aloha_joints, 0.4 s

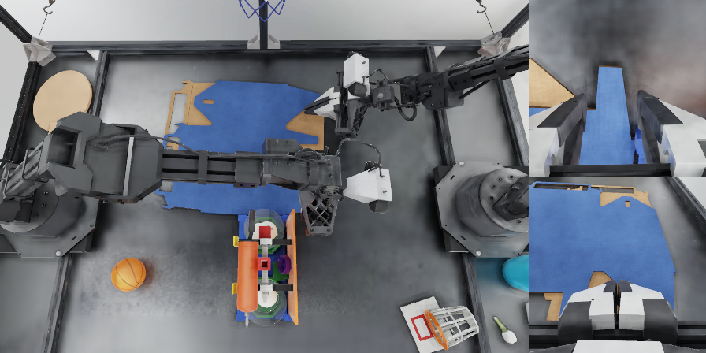R joints -48 17 47 -57 -42 20, 226 -98 45, 10 85 -51, 100 -8 5, 0. L joints 1 48 -35 0 77 1, 8 -95 32, 0 -1 -100, -100 -1 0, 37. Camera -127 0 688, 29 1 -96, 0 -100 -1
[0.017, 0.839, -0.618, -0.001, 1.339, 0.010, 0.46, -0.843, 0.301, 0.825, -0.997, -0.730, 0.357, 0.00]

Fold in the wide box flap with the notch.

[0.017, 0.839, -0.618, -0.002, 1.338, 0.010, 0.47, -0.850, 0.332, 0.840, -0.996, -0.735, 0.345, 0.00]
